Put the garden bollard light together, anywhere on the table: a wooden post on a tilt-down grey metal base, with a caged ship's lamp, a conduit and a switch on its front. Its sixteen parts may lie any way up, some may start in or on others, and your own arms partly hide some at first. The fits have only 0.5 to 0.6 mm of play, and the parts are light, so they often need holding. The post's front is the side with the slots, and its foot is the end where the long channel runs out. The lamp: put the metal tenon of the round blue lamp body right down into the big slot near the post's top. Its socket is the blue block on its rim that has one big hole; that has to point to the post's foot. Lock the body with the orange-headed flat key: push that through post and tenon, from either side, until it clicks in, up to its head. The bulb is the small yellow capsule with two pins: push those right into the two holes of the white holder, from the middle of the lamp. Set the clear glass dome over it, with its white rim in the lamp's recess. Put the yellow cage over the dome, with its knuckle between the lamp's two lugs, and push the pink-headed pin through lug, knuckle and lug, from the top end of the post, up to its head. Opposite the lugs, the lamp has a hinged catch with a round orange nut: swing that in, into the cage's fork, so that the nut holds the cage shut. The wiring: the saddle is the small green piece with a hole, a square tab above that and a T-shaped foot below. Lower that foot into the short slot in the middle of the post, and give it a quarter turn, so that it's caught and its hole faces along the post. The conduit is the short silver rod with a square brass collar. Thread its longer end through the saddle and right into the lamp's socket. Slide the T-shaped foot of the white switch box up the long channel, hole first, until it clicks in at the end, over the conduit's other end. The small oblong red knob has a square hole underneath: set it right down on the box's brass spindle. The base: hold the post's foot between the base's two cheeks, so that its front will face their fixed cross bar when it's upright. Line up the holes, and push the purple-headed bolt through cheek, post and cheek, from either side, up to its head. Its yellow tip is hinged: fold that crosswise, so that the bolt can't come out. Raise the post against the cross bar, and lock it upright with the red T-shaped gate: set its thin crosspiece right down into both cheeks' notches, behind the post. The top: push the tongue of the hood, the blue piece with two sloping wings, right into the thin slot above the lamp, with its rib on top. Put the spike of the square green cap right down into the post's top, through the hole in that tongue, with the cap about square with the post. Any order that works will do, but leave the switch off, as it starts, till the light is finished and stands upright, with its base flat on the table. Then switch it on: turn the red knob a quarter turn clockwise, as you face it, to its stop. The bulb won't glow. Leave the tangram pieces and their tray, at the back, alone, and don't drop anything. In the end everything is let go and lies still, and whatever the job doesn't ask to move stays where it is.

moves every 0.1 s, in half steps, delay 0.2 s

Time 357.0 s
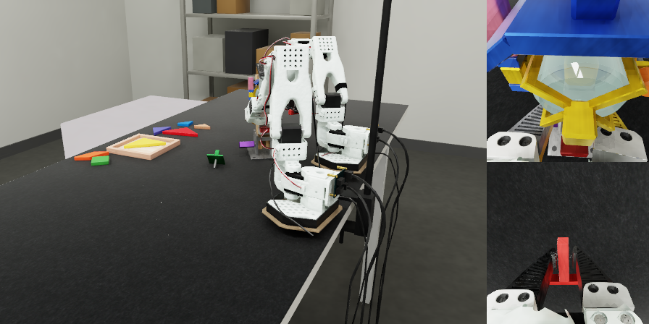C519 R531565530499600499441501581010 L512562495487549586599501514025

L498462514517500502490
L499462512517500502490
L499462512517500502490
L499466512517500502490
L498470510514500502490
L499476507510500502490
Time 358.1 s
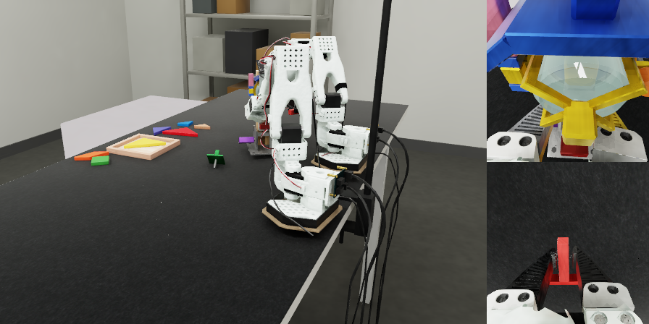C519 R531565530499600499441501581010 L512559496487544589599501514025

hold
L506508503501502497490
L508514507503502496490
L508520507
L505530502494500497490
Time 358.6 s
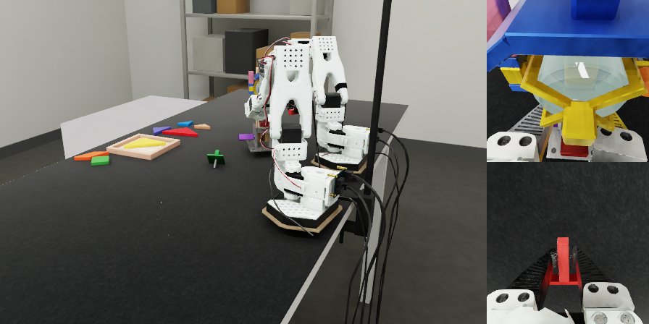C519 R531565530499600499441501581010 L512558497486540591599501514025

L504530498
L504526498497502499490
L503526496
L505528493496500497490
L504528491496500497490
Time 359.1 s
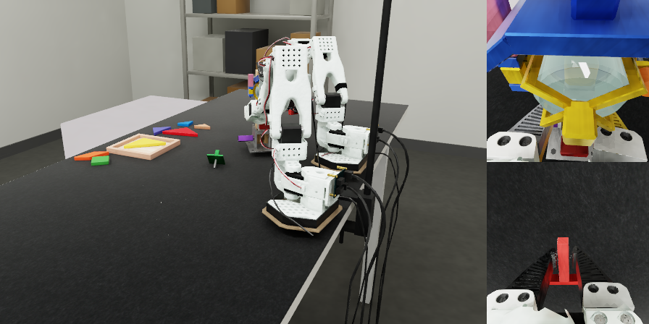C519 R531565530499600499441501581010 L511560498486537592599501514025

L503528489492500497490
L503530489490500498490
L504526491490500498490
L503526492489500497490
L504526491489500497490
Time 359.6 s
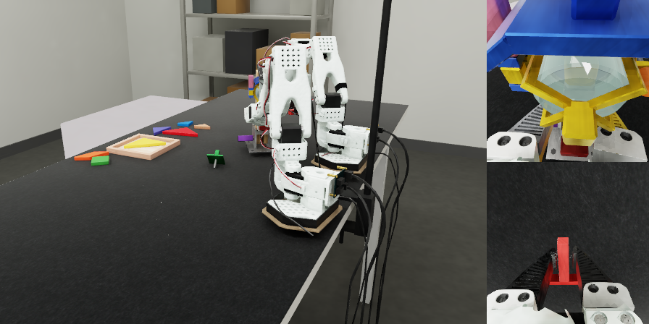C519 R531565530499600499441501581010 L511560498486533593599501514025

L503520494492500497490
L503512496
L501504497
L501504497
L502504499
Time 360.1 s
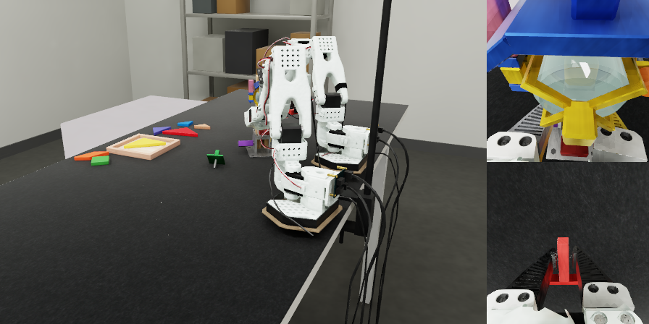C519 R531565530499600499441501581010 L511562498486537592599501515025

L498508496496500500514
L497512495494500501514
L496516493493498499512
L497536486483498498500
L494536485483498502500
L492536484484498504500
L494536485483500502500
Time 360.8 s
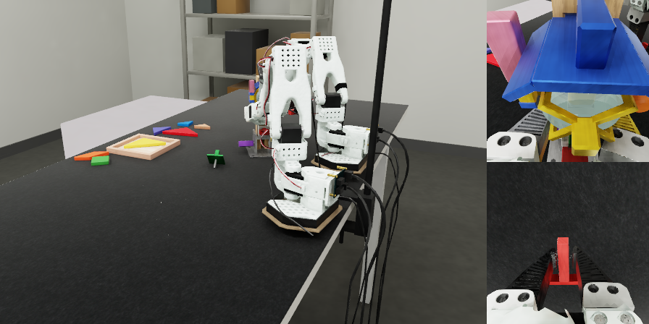C519 R531565530499600499441501581010 L511559499486532594599501515037

L497536486484500499500
L497534486484500499500
L497536486484500499500
L497536486484500499500
L497536486482498500500
L496528488487498500500
L498520492491500500500
L501516493491500500500
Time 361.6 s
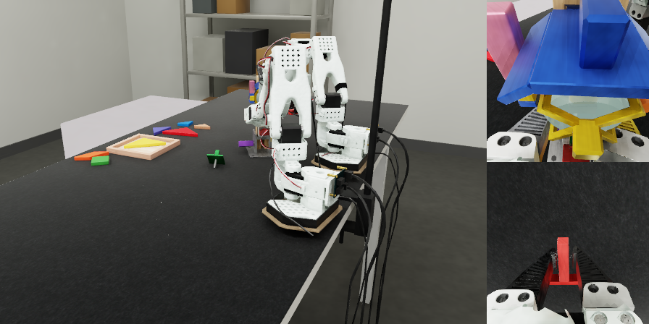C519 R531565530499600499441501581010 L511560498486534593599501515037

L500508496
L499504498
hold
R488500499500518500492 L504488478503500501500
R473500496503536501492 L507474458505500502500
R467500488503558501492 L507472453503500501500
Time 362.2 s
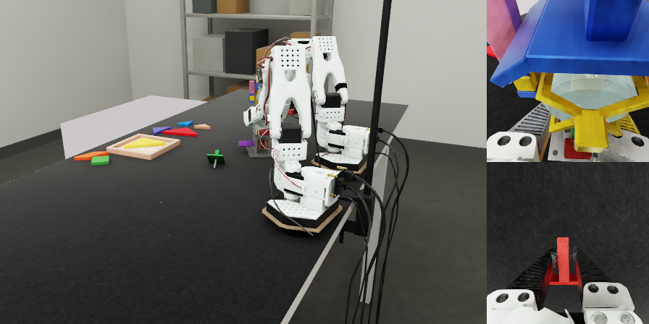C519 R531565530499600499447501585010 L511563495486539591599501515037

R460500480500574500492 L507478453500500500500
R463498476498578501492 L504488473
R464500474498578501492 L501496493
R465498471498578501492
R466500468497580499492
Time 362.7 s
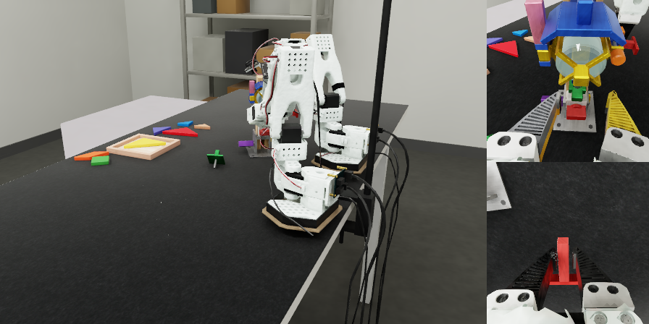C519 R524565526500600499507501600010 L513558487486535593599501515037

R465500467500578500492
R467500463500578500492
R469498462497578499492
R469500462499578498492
R473500460499572498492
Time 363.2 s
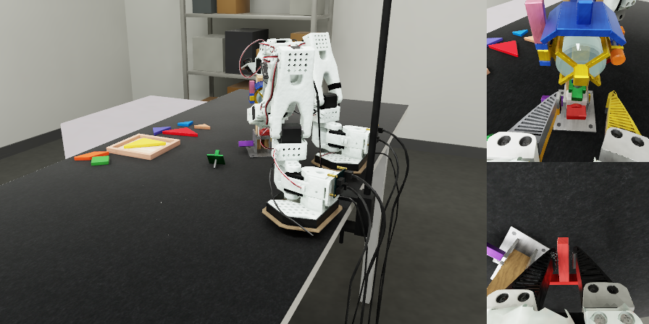C519 R517565517500600498582501557010 L513558487486535593599501515037

R475502461500566500492
R483508468500538500492
R492512475500512500492
R496508484
R496502493
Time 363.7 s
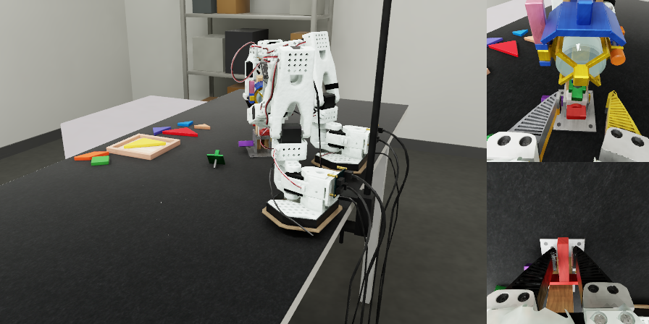C519 R513566509500600497599500512010 L513558487486535592599501515037

R495500498
R495500498
R495500498
R495500498
R496500497
hold
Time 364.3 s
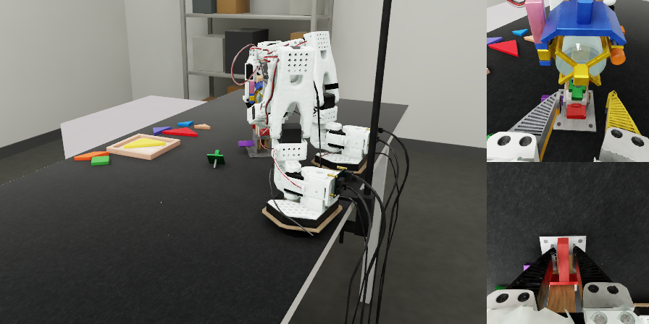C519 R513566509500600497599500512010 L513558487486535592599501515037

hold
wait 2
R499504498500494500492
R497510499499488498492
R499508498499490498492
R501504497
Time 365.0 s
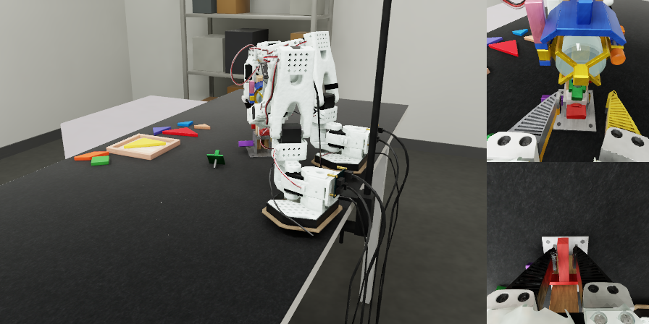C519 R512567508499600498599501513010 L513558487486535592599501515037

R502506499
R504508498
R502508499
R504506498
R504508498
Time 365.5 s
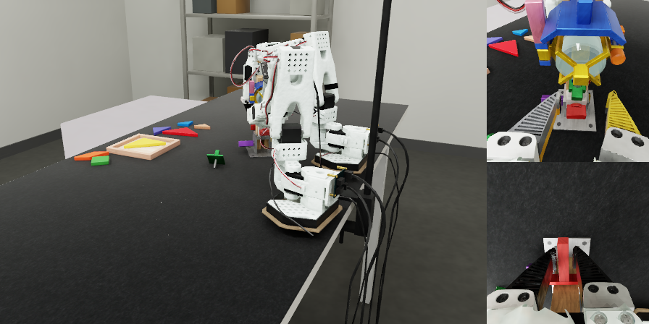C519 R512567509499600499599501514010 L513558487486535592599501515037

R504510498496498497492
R502512499
R504514498
R505516497
R505520497
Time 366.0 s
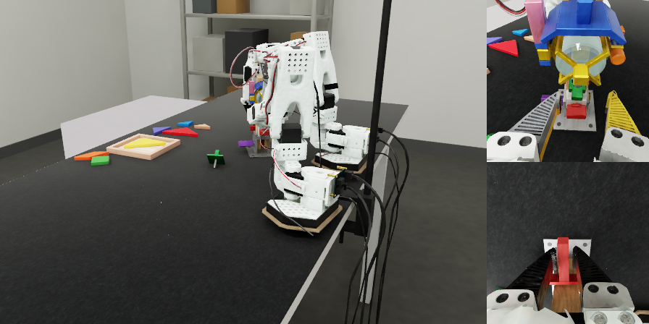C519 R512568509499600499599502514010 L513558487486535592599501515037

R505514497
R506512495495498496492
R508510494495498494492
R506508495495500496492
R505508497
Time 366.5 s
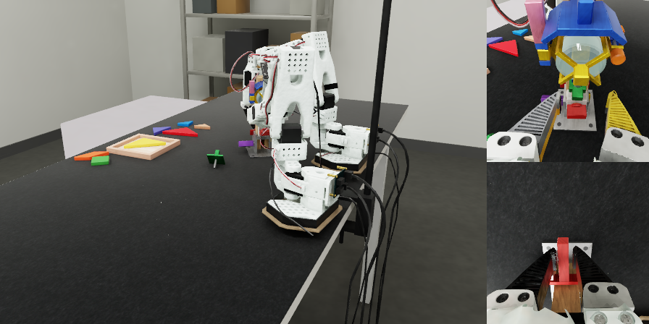C519 R512570509499600499599501514010 L513558487486535592599501515037

R505506497495498496492
R506506495495498496492
R505506497
R504506498
R505506497
R504506498
R503504496
R504504498
R504504498
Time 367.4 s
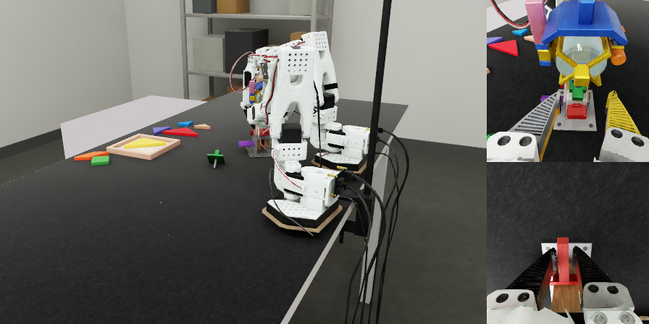C519 R512570509499600498599501515010 L513558487486535592599501515037

R504504498
hold
L484504486494484480463
R504502498 L468508469489468461463
R502502499 L457512473490452442475
L451516483494442431494
L454522511500440426500
L460520536508440424500
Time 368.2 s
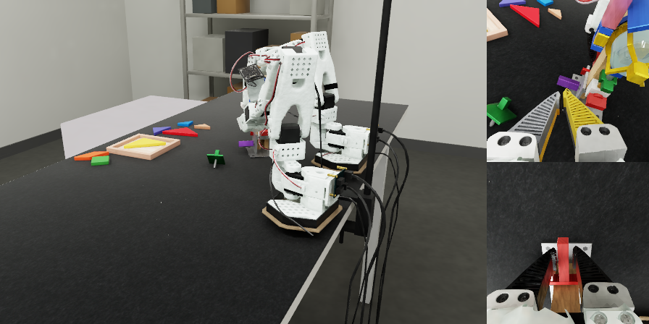C519 R512570509499600498599501515010 L504561482475551583583468545000

L475530542508444424500
L486530546510446425500
L487532545511450431500
L484530542512452440500
L490532537505474466500
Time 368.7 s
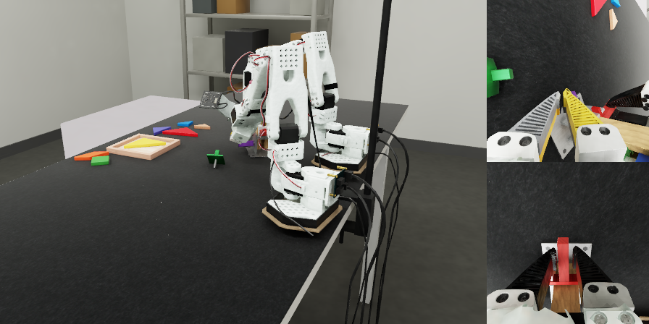C519 R512570509499600498599501515010 L496567492474561575511425565000

L494528532502494490500
L500518518
L505508506
L505506502
L505506502
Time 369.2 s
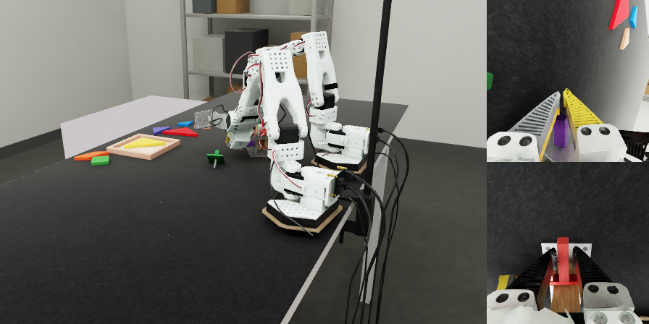C519 R512570509499600498599501515010 L493571498474562574493422563000

L505506502
L503506501
hold
hold
hold
hold
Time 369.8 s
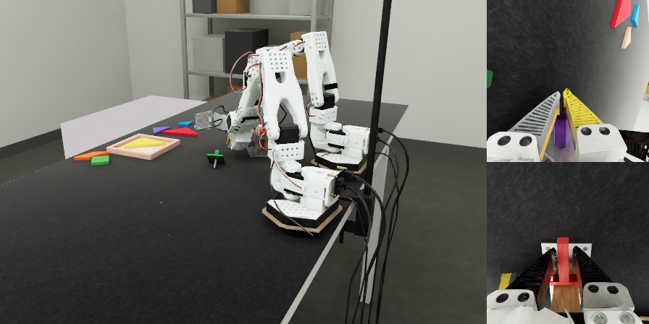C519 R512570509499600498599501516010 L494572498475563574492423563000

L508496503503502501500
L515490503504504500500
L521492505504504500500
L522494504504506498500
L523494506504506500500
L524494508504508500500
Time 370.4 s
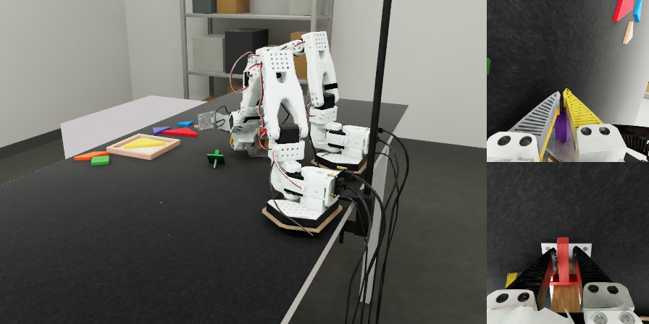C519 R512570509499600498599501516010 L495572498476563574491423563000

L523494506503508501500
L522494507504508503500
L510494506504506503500
L500492504505504504500
L497490504505502506500
L494490505505502504500
L496492505505500504500
L491496500504500503500
L487498498499498503500
L487500498
L490502498499500503500
L492502497
L495500498
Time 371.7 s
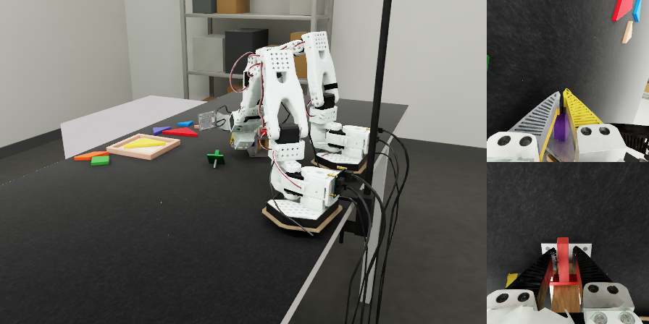C519 R512571509499600498599501516010 L495572498477563574491423563000

L495498498
L494500497
L493500499
hold
hold
hold
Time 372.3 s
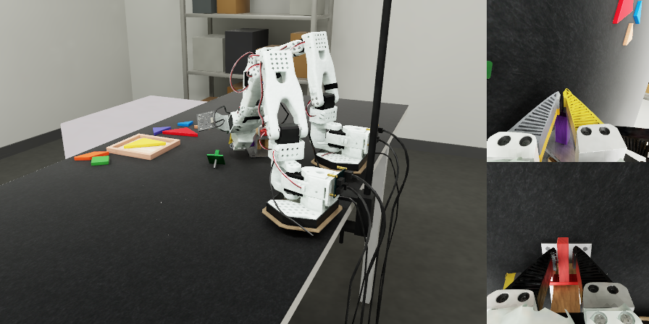C519 R512571509499600498599501516010 L495572498476563574491423563000

hold
hold
R496498500501502502514
R490494503504502503508
R485488506507500505505
R480478510512500510500
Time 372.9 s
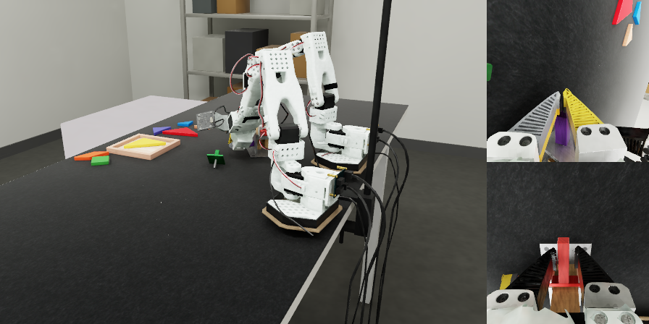C519 R512572508502600495599499516015 L495572498476563574492423563000

R484478508509500509500
R487478509509500509500
R485480510509500509500
R483478511510500511500
R486480512510502511500
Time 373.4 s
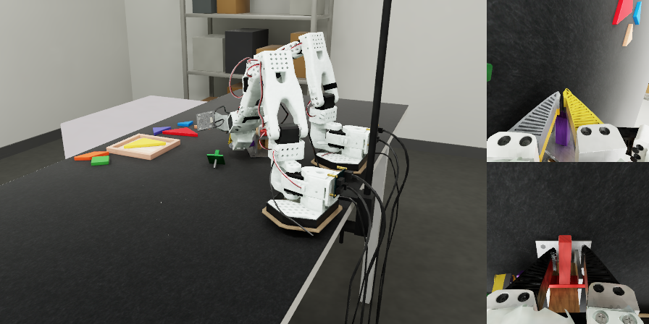C519 R513573506504600493599497517018 L495572498476563574492423563000

R486480512510502511500
R488484508508500507500
R492488506505500506500
R496494505
R496496502
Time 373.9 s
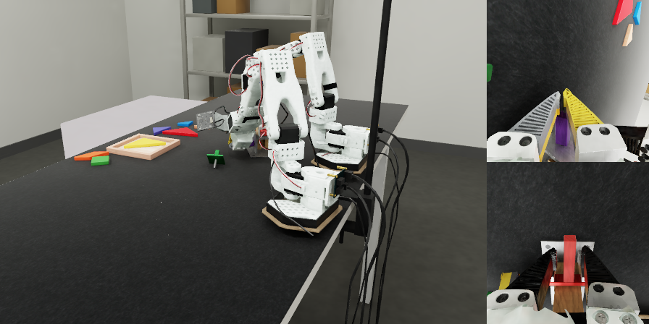C519 R511572507501600496599499517018 L495572498476563574492423563000

hold
hold
hold
hold
R501492511 L496492488497490490500
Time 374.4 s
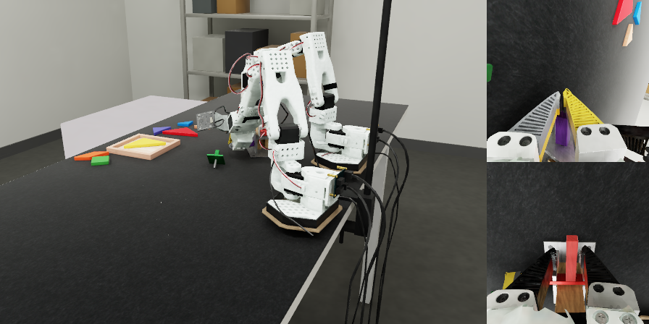C519 R511571508500600497599500517018 L495572498476563574492423563000

R503484519500498500500 L492486477494480480500
R503484523 L484480474489462465523
R504486521 L478480475482448453523
R505494513 L475480477481440451518
R504500507 L477486474478436453500
R505504504 L480490470475434457500
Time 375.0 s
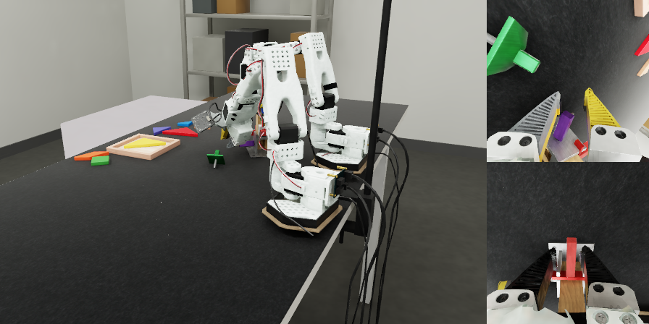C519 R510567511499600498599501517018 L491571492478580556452441565020

R505504504 L483492471475432461500
R505502502 L485492472476438467500
R505502502 L487492475477444474500
R504502503 L492494484485458483500
L494496489490472489500
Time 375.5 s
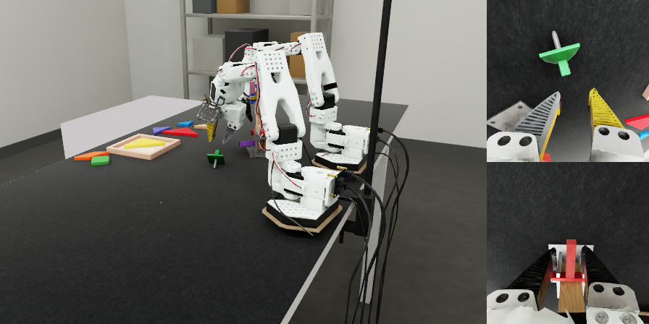C519 R510567511499600498599501517018 L486568484487596525407479531022

L498498492495484494500
L499498498499494498500
hold
hold
hold
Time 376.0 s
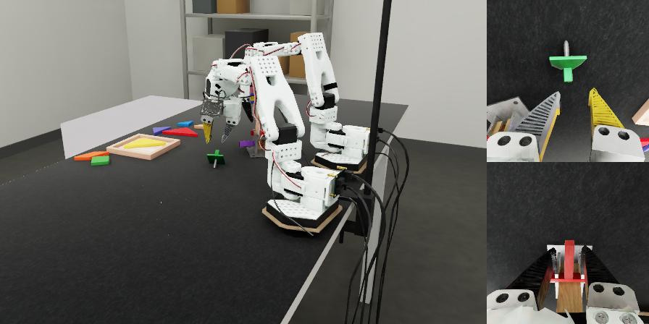C519 R510567512500600498599501517018 L485568482490598517402487517022

hold
hold
hold
hold
L502508486491502496500
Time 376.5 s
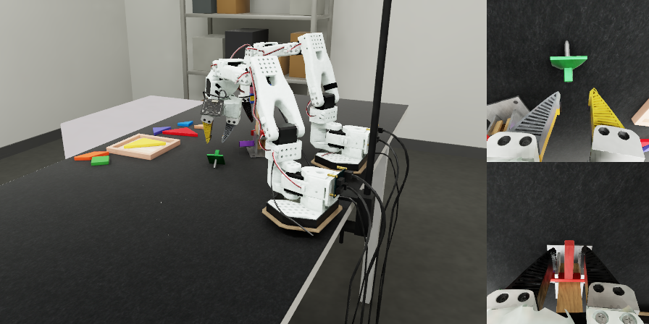C519 R510567512500600498599501517018 L485568482491598516402488515022

L502516474482502491500
L501524484488502495500
L497526499
L493522508504502503500
L488518511506500503500
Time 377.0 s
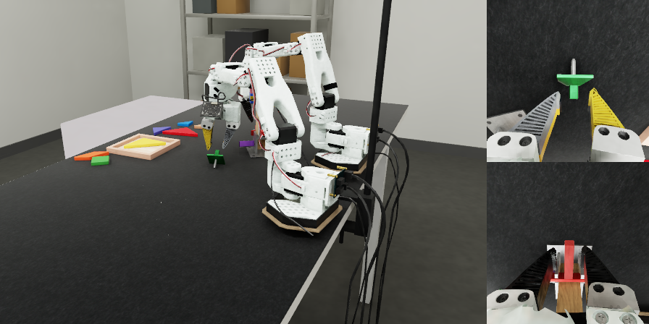C519 R510567512500600498599501517018 L486572477496600506401495515022

L486510512507502505500
L488504508504502503500
L489500510506502503500
L495500507505504502500
L497500506
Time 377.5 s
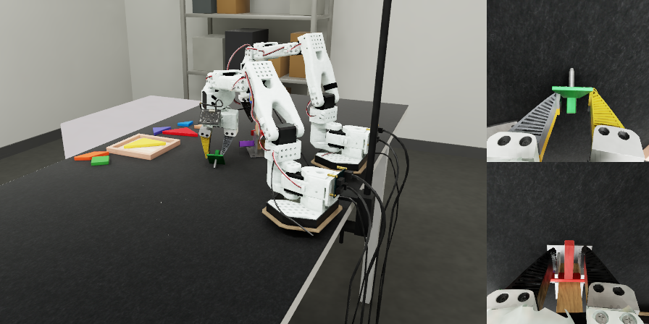C519 R510567512500600498599501517018 L484575478496600505401495514022

L496500505
L497500506
hold
L497498504
hold
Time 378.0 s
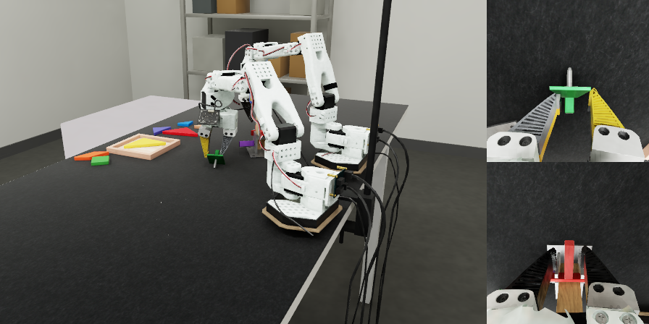C519 R510567512500600498599501517018 L484575478496600505401495515022

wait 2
L505500504500498500500
L511500508
L510500506497500499478
L505502502497500499478
L506502499497500499488
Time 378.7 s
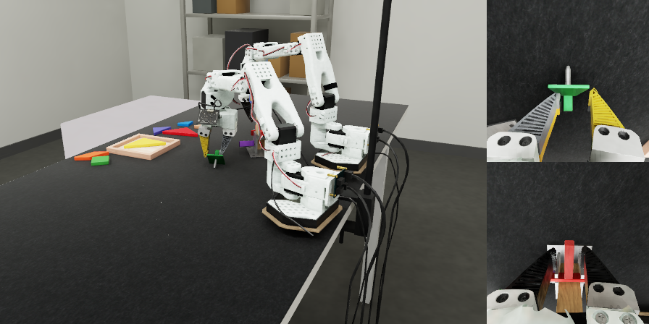C519 R510567512500600498599501517018 L484575479495600508401493515012

L507502496496500497492
L509502495496500497492
L507500496496500497492
L507502496
hold
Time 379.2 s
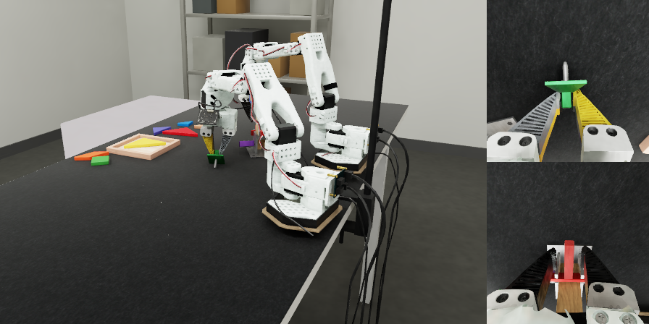C519 R510567512500600498599501517018 L484575479495600508401493516008

hold
hold
hold
R518496513500510500500 L503476501504498503492
R534490527501522502500 L504450500509498504492
R556488538503536501500 L508414507527498513492
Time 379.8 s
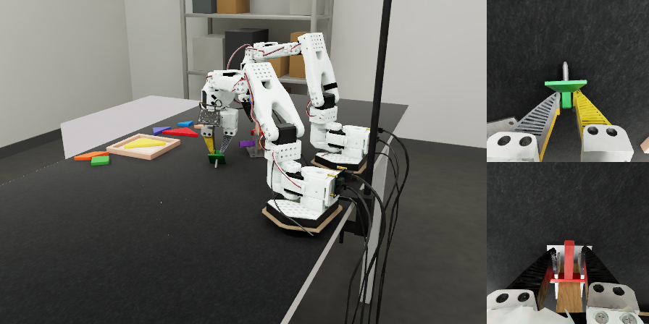C519 R512567512500600497599501514018 L484574480495600508401493515008

R571488542501542502500 L511392512543496518492
R565488534503538501500 L514386513549498520492
R549488524503528501500 L509382518553498520492
R524492512503516501500 L515382515553496515492
R507496505 L520382512554496513492
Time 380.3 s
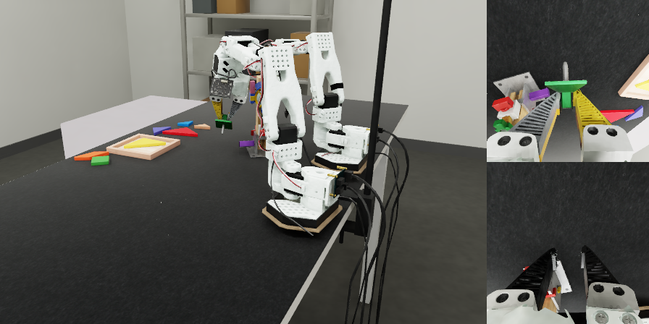C519 R527565521499600497599500484018 L489549480483592535403479509008

L536382517560496507492
L550386522567496499492
L566430522557498484492
L578470520545498470492
L562494511529502474492
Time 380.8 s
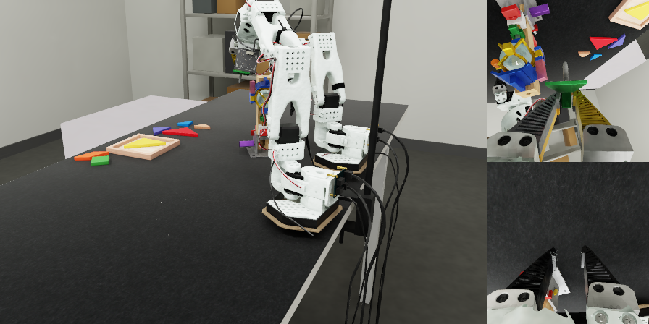C519 R528564521499600498598501482018 L499526484480569569403478494008

L539490505526502484492
L515486503520500494492
L502488504512500501492
L496484502510498502492
L496484502510500502492
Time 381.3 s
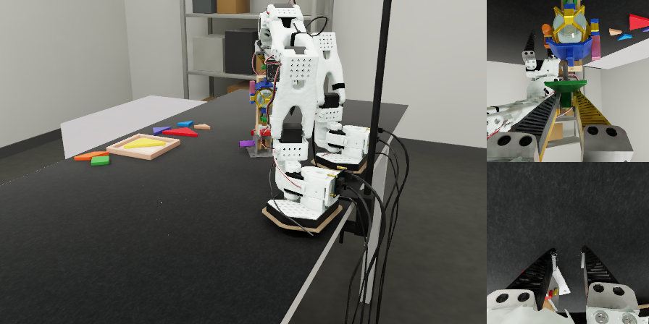C519 R528564521499600498598501482018 L510526486492559580400496492008

L496484502510500502492
L496484502510500502492
L496490502507500501492
L498492501
hold
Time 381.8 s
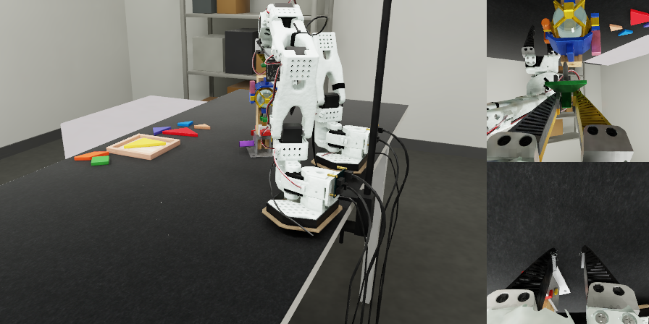C519 R528564521499600498598501482018 L510525487491556582400496492008

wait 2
L490502523501498502492
L479508547500496504492
L482516548495496503492
L485516537493498499492
L492512520
